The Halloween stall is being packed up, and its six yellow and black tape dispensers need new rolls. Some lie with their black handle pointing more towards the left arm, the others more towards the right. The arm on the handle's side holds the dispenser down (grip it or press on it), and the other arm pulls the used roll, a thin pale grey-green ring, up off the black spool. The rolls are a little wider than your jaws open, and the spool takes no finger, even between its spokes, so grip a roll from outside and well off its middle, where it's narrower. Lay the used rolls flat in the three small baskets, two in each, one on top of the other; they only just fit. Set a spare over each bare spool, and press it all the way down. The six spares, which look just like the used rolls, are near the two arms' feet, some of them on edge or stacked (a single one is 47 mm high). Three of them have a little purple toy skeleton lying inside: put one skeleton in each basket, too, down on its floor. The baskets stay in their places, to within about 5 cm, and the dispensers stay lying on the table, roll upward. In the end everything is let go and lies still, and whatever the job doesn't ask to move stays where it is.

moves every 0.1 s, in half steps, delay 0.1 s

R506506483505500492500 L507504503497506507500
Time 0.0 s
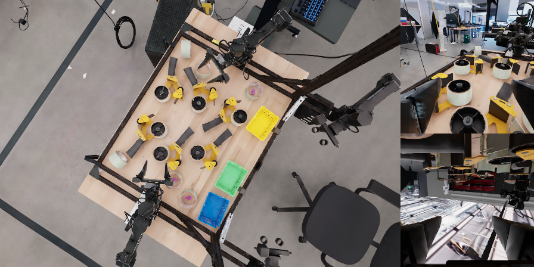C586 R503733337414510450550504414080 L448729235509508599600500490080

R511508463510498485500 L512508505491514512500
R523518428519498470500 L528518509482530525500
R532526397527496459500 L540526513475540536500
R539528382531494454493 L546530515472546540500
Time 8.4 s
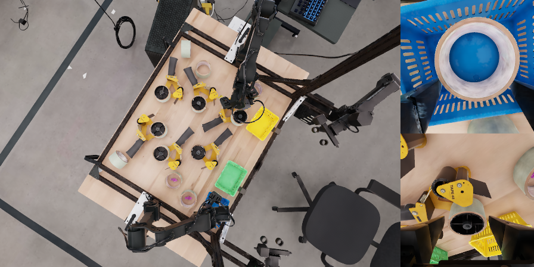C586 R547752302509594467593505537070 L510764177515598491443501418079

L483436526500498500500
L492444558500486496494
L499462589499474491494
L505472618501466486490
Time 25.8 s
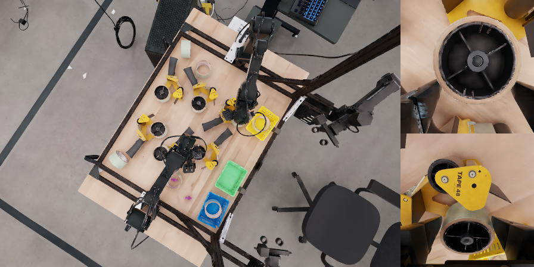C586 R550763294505598480588505547078 L490765245533594506508504400077

R496496509 L490496499
R494484513 L484486500
R501462521500504500492 L480458498501500502482
R508444525503508501492 L482436497498500501482
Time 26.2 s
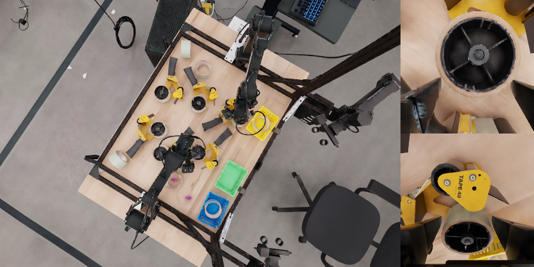C586 R549761296505598480588505546078 L488763245533594507508504400076

R542448536511524498465 L489442486499498505467
R573460545520540498470 L495460475498496508476
R601478556526554496481 L496484435496492516486
R609486563528558497500 L494496404493488523500
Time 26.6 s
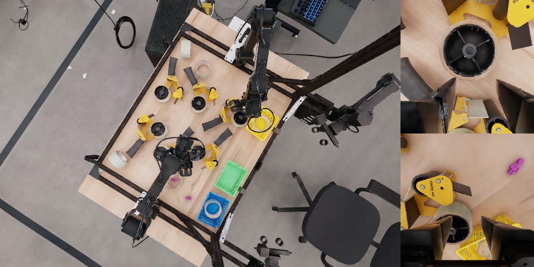C586 R559752304502599490596501529044 L486753241529596506510503401042

R612500564528558497500 L495504378491486528500
R611510562528558497500 L493502374492486530500
R594520553524548497500 L492508372491486531500
R577520543520540498500 L492516372491484531500
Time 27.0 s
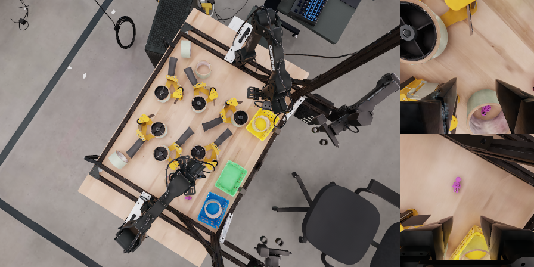C586 R580753316501600508599500490042 L485753218509600502518501402041

R549516527513524499500 L492532377491486528500
R531510517509516499500 L494544385492488526500
R513504506504508500500 L493548409494490522500
R507502503 L495544429496492516500
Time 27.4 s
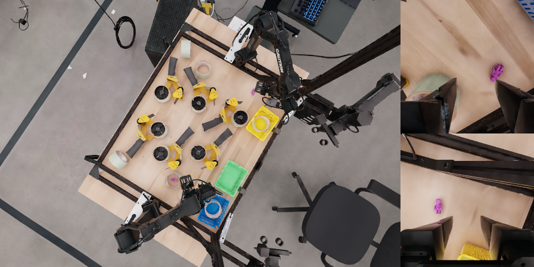C586 R589755321502599517596502473042 L483759194490599497527500404041

L496532454497494511500
L499520470500496507500
L500508488
L500502496
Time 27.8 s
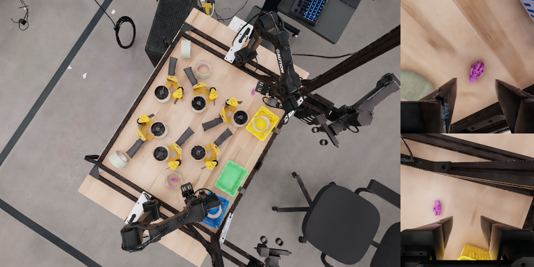C586 R590755321503599517596502472042 L483765185483598495530501405041

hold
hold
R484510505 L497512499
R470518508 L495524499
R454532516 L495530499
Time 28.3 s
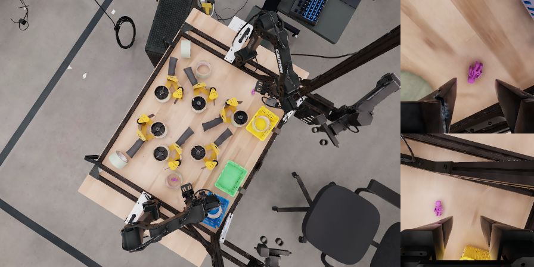C586 R588757322503598517596502472042 L482766185482598495530501405041

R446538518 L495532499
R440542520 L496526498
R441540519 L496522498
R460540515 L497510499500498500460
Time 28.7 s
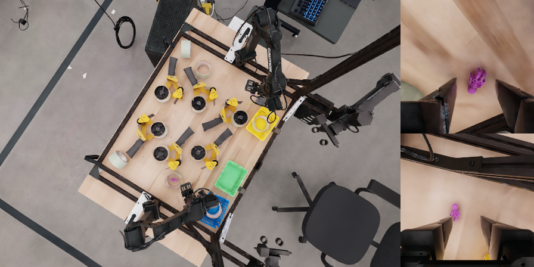C586 R577764326504598517596501472042 L481772185482598496530501405041

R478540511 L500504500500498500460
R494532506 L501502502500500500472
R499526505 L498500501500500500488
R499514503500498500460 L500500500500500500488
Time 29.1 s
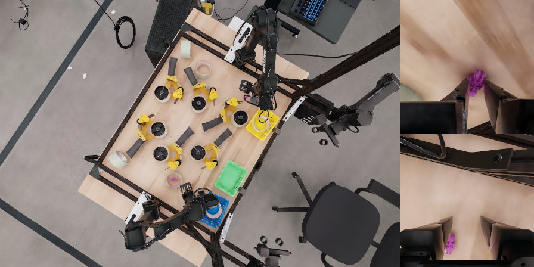C586 R573771328504598517596501472042 L481773184483598495531501405012

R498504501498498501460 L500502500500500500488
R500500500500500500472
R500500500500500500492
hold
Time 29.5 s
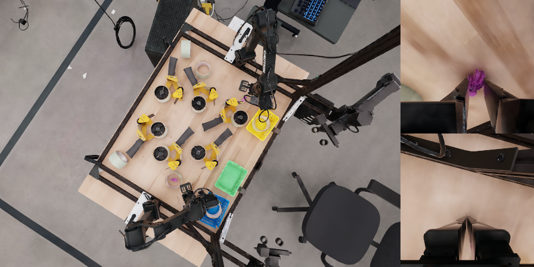C586 R573772328504599517596501473000 L481773184483598495531501405012

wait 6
R500500500500500500540 L498482501
R498500501500500500540 L500466500
R500500500500500500532 L516430495501504497490
R500500500500500500512 L526402489500510496490
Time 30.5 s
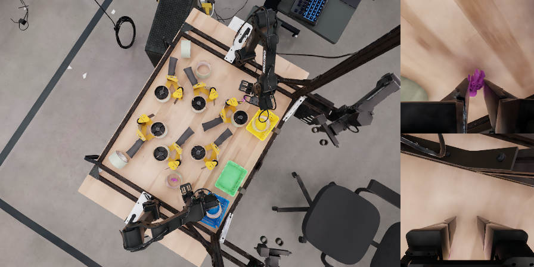C586 R573772328504599517596501473034 L482768184483598495530501405012

L539386484500514493490
L543386482500514493490
R499482498 L569406471503520489490
R498464497 L590426463502524487490
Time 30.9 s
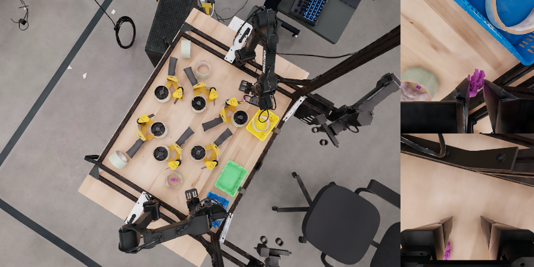C586 R573771327504599516596501473041 L490747181487599497521500402012

R491454496495502503500 L599464460502528487490
R485452495489504504500 L597488463501526486490
R482468497476508510500 L573530471503522489490
R482482497466510513500 L553556480501516490490
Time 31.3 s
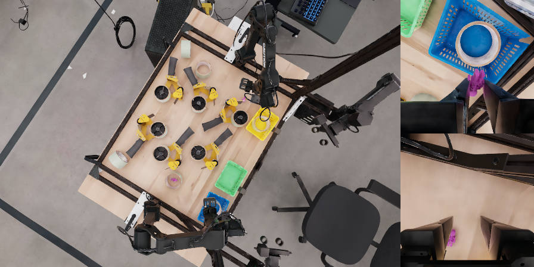C586 R571763327502599511596501472041 L509741174495600500503500400012

R479494496463512515500 L524580490501512495490
R477494497462512514500 L510584497500508496490
R476498498462512514500 L500578500
R477496497464512514500 L500568500
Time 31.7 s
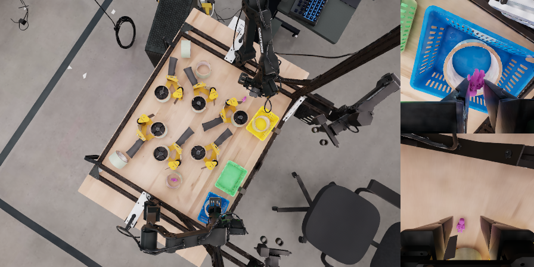C586 R567761326492599485593503465041 L514756172499600501496501400012

R482498497474510511500 L500562500
R488498500483506507500 L501562502
R495500499492502502500 L501546502
L502530499
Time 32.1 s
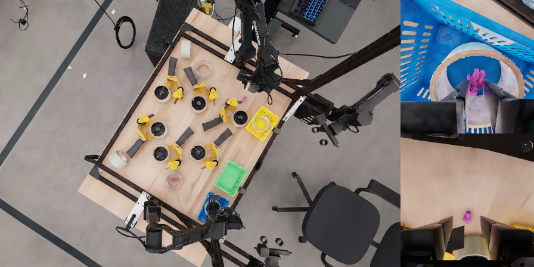C586 R564761326484594470591503460041 L514769172499600501496501400012

L502514499
L500506500
hold
hold
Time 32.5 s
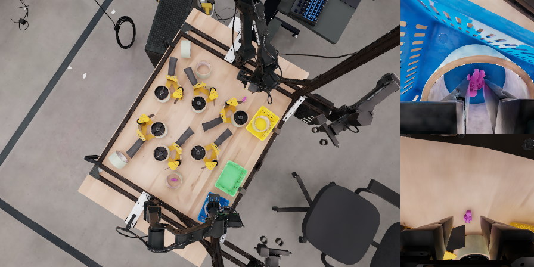C586 R564761326484594470591502459041 L514772172500600501496501400012

R495508491500502500500 L500500500500500500514
R491516480500504500500 L500498500500500500511
R485526467500506500500 L499498498500500500509
R485534463500508500500
R487534470 L501480502
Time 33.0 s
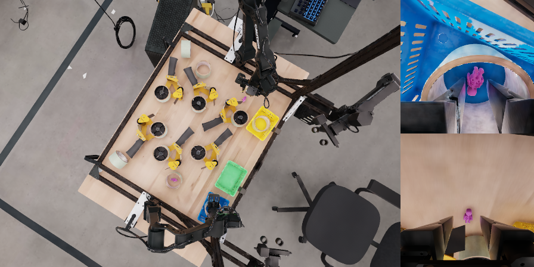C586 R562765322483594470590502456041 L514772172499600501495501400022

R491532480 L498462501
R495524487 L500428500
R495520491 L500406500
R500510496500500500460 L500406500
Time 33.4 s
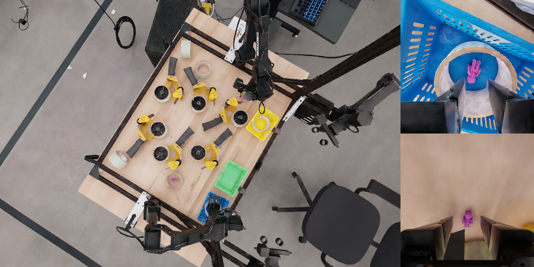C586 R561771318483594470589502455041 L514762172499600501496501400022

R499504498500500500460 L498418501
R500500500500500500472 L497444499
R500500500500500500490 L500464500
R499500498500500500490 L500484500
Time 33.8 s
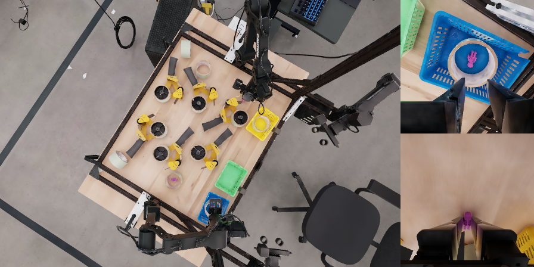C586 R560772318483594470589502455011 L514748172500600501496501400022

R500500500500500500490 L500494500
hold
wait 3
R502480499 L486500511502496499500
R502462499 L471500522501494497500
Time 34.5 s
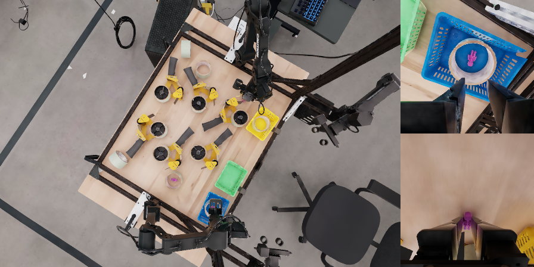C586 R561771317483594470589502455011 L514746173500600501496501400022

R512438474503494498490 L439500546501486495513
R525426452508490498490 L413502565503480493513
R546430421511484496490 L400502575505476492518
R558442405515482494490 L399502576505474492512
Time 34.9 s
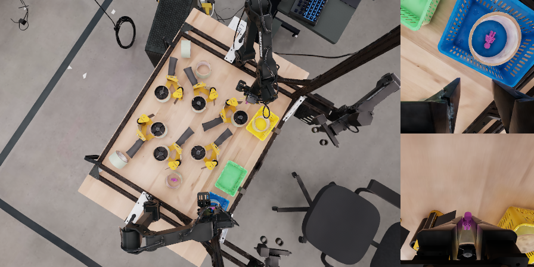C586 R564759311485595473591503459011 L500746182503600502507502400035

R563466391515480494490 L397502577504474491517
R563486391517480493490 L395502578504474491512
R554502410516482495490 L395500578504476491517
R546502424511486496490 L396500576504476491512
